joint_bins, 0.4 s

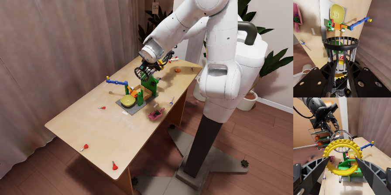R joints 18 -35 -45 -87 90 -8 57, 439 -93 260, 3 93 -36, 98 -10 -18, 74. L joints -73 -98 85 -124 72 27 12, 420 42 305, 44 -46 -77, 89 7 46, 24. Camera -54 745 856, 41 -59 -69, -82 -57 0

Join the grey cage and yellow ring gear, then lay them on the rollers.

122 125 134 125 140 122 124 255 128 128 128 128 128 128 128 0
